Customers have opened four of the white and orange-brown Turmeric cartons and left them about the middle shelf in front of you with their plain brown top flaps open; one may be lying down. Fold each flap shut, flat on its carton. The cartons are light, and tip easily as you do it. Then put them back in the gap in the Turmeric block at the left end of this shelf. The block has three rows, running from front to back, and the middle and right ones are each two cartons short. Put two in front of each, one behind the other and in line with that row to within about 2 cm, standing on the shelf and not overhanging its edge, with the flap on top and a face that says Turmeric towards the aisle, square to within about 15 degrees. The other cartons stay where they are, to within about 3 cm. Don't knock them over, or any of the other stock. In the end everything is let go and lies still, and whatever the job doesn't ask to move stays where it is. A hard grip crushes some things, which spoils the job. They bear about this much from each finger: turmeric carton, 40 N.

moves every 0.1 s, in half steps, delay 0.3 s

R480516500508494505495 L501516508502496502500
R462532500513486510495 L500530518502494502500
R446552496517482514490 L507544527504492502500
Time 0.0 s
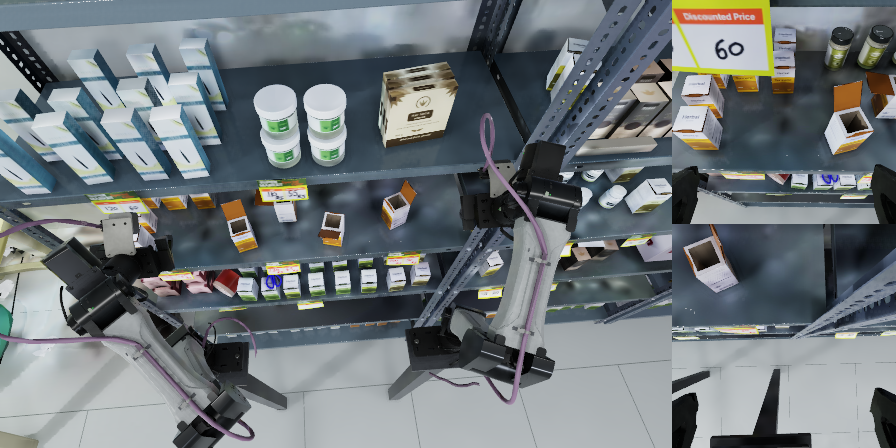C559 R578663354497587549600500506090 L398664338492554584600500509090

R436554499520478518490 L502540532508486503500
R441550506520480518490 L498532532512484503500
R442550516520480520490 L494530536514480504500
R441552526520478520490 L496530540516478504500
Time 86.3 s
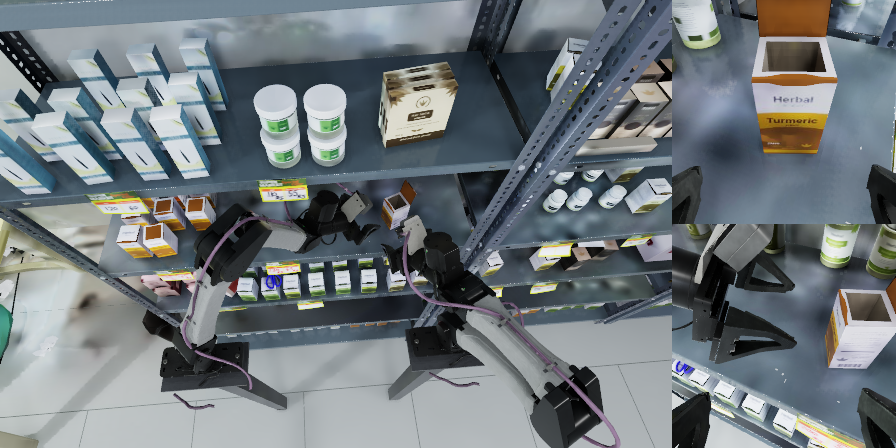C559 R535703361455547576587502549076 L522721388581539544547501412086

L500504498
L500504498
L500504498
L517514510498500502500
L532524520498498504500
L547532529
L549540528495496506500
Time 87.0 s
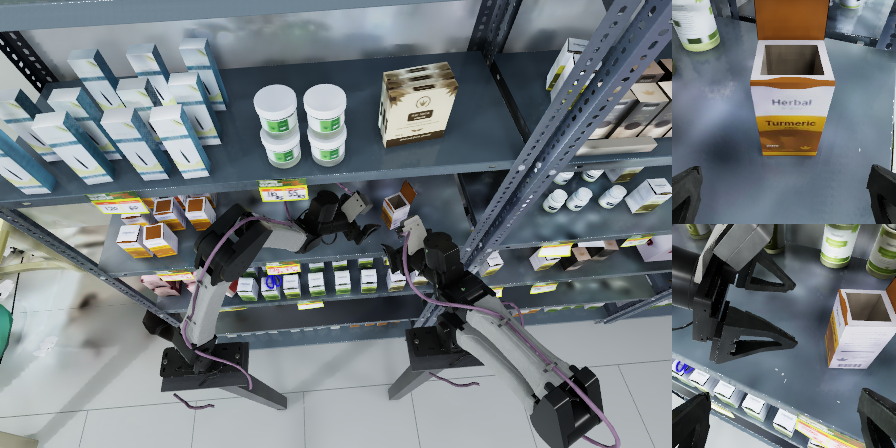C559 R535703361455547576587502549076 L522721388581539543547501412087

L545542525495494508500
L540540525495494508500
L530536519493494507495
L524532519493494507495
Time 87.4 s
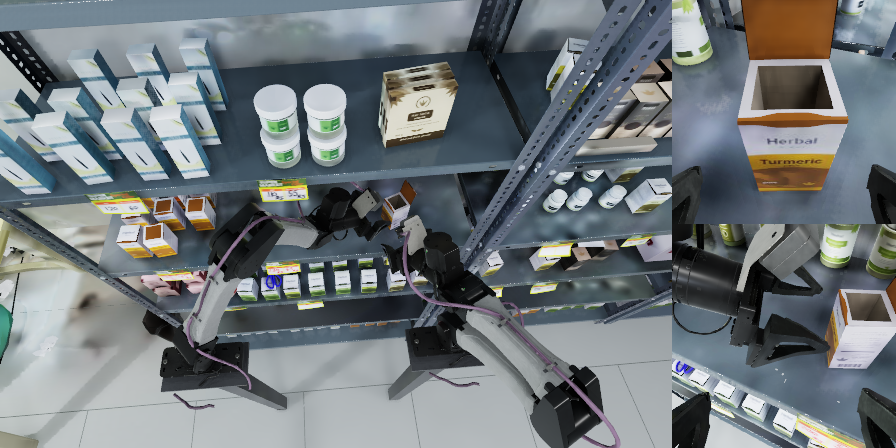C559 R535703361455547576587502549076 L530722392582537543545502411087

L516532516493496505495
L517532514493496505490
R500500500500500500495 L509528507493498505495
R500500500500500500495 L504524502493498505490
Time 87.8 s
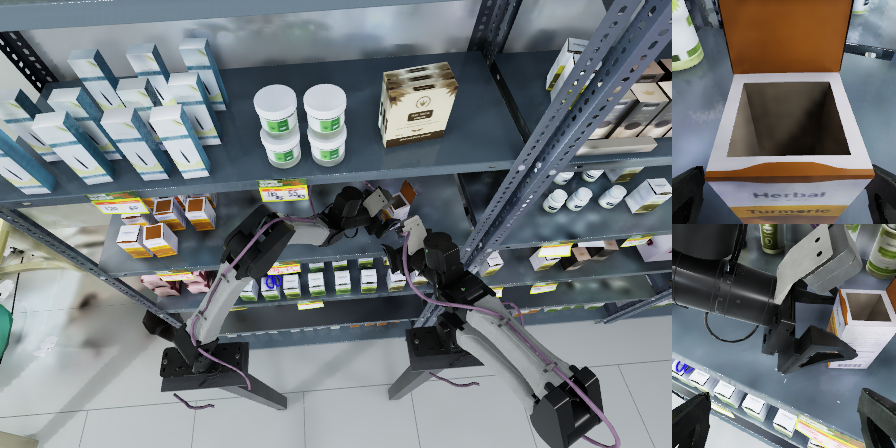C559 R535703361455547576587502549076 L538726395582537543545503411084

R500500500500500500490 L500518498495498506490
R500500500500500500490 L498514498496498504490
R500500500500500500490 L498516500496500504490
R500500500500500500490 L498516500496500504490
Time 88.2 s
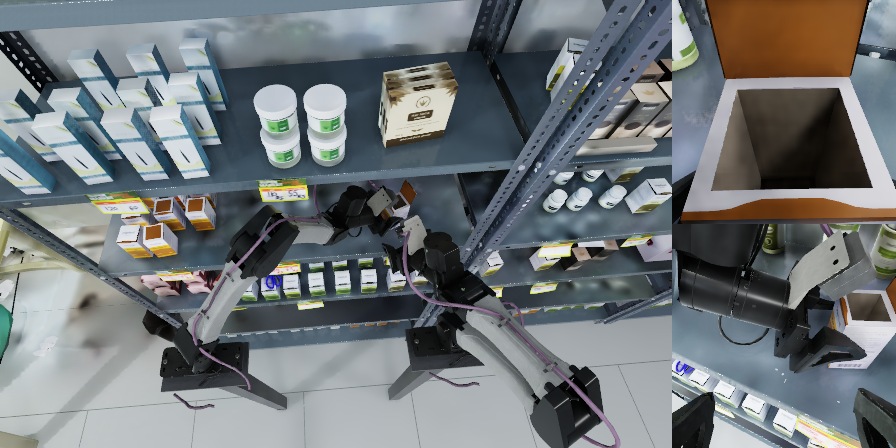C559 R535703361455547576587502549072 L540727397582538543545502411076

R500500500500500500490 L500516500496500504490
R500500500500500500490 L498516500496500504490
R500500500500500500490 L495504493493498505490
R500500500500500500490 L491492489493496507490
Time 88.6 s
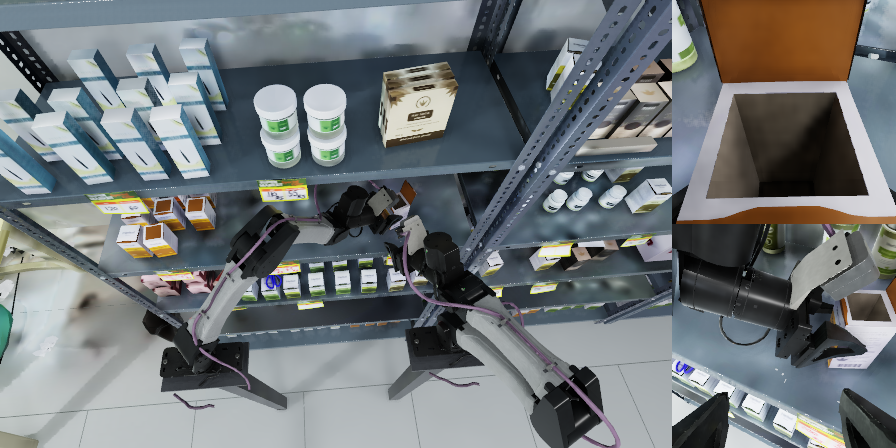C559 R535703361455547576587502549055 L541727397583537542545502411060

R500500500500500500490 L482480480495492508495
R500500500500500500490 L473466471495490506495
R500500500500500500490 L447454468498488504495
R500500500500500500490 L430440476504486496505
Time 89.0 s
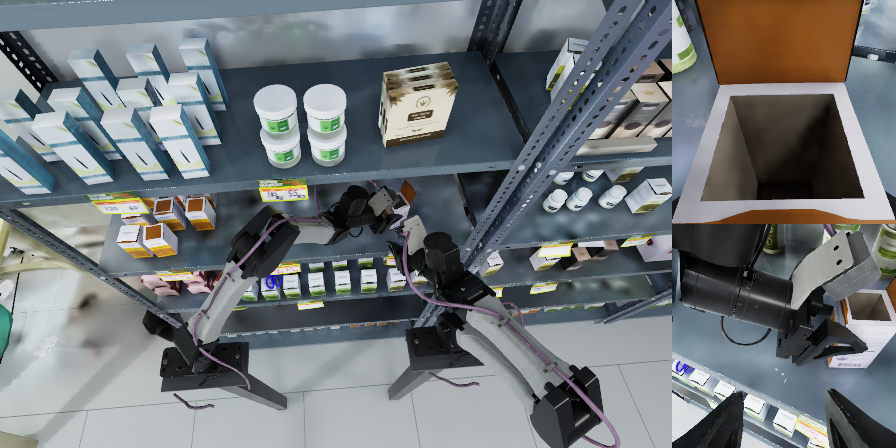C559 R535703361455547576587502549040 L541727396582537542545502411056

R500500500500500500490 L437438491507488495500
R500500500500500500490 L434438501509490491500
R500500500500500500490 L424438512511490489500
R500500500500500500491 L412440512509492489500
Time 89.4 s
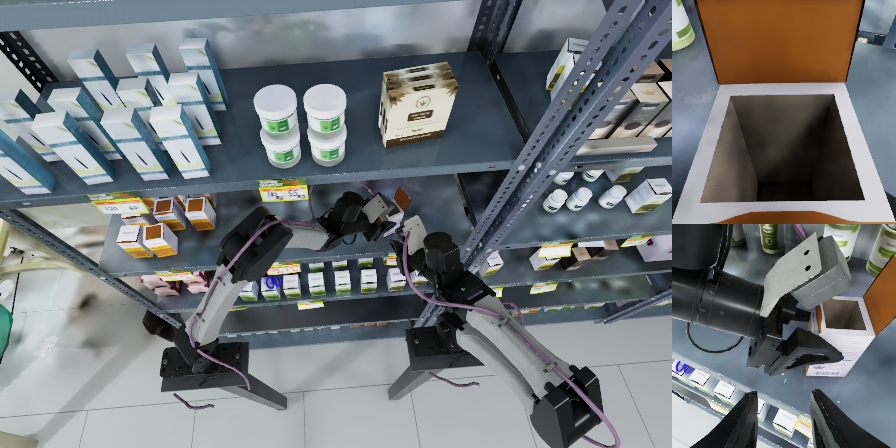C559 R535703361455547576587502549027 L536727390580542543547501411056

R486486515504490500493 L410440512511494489500
R475472529510482503494 L412440510515496490500
R468464539514476504495 L423444505515498490500
R460452556517468508500 L423448505515498490500
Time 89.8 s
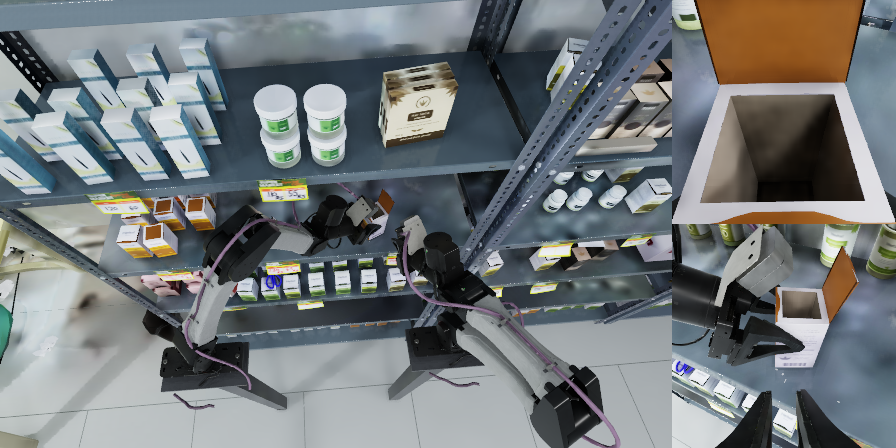C559 R535703361455546576587502549010 L522727388577544546551501414056

R450442569523460513500 L421450507515496490500
R455444559523464511500 L441450507515498490500
R453448561527456513500 L447450510515498492500
R454448567530452515500 L453452509515498492500
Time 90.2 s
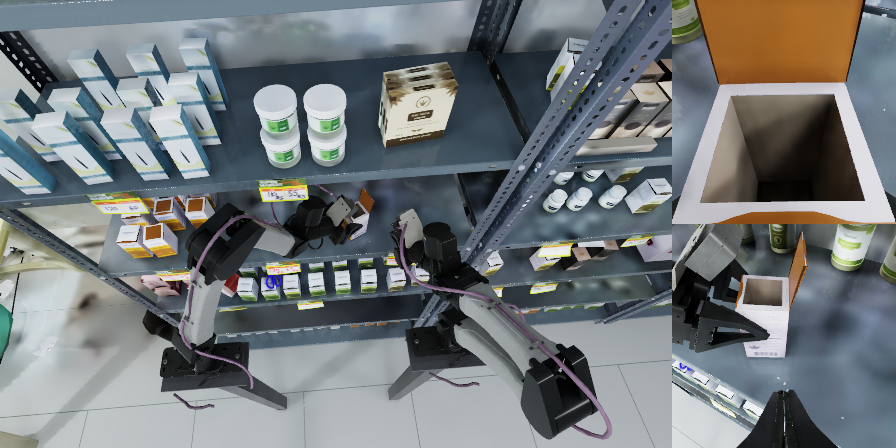C559 R533704367450547572583503556000 L509726388576543548553501415056

R461448562528458515500 L459456504513500491500
R459458564528456515500 L463458506513498491500
R457458564530452515500 L469458507513498493500
R464458556529458513500 L477458504513500493500
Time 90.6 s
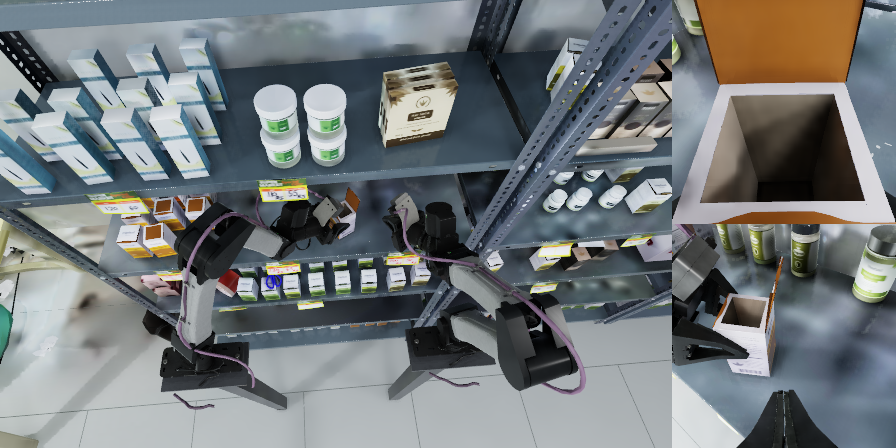C559 R528703377437542565574504567000 L500726388575542551555501417056

R459468558525462513500 L485460504511500493500
R448474553525462513500 L493460505509500493500
R455482545519470510500 L496462504509500495500
R449494543511482507500 L496466504507498495500
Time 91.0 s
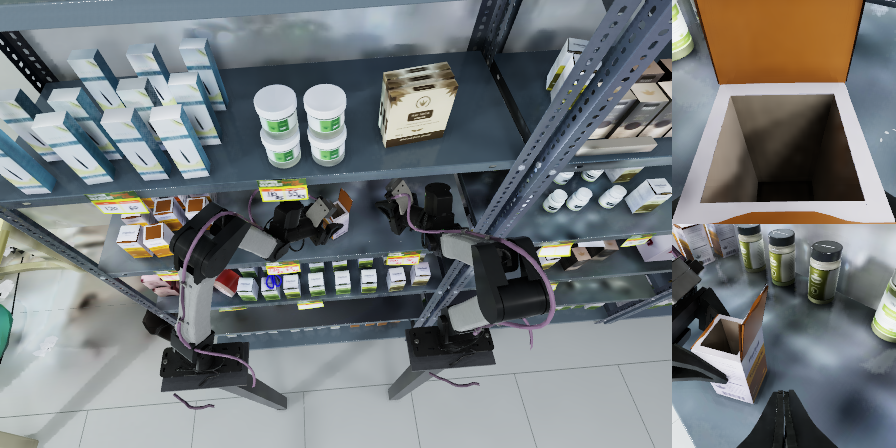C559 R524702388425534556561503579000 L496727389575541552556501417056

R443498540508492505500 L496468504505498494500
R433504543504496504500 L496470504504498496500
R437510545 L496470504
R447498526500506504500 L496472504
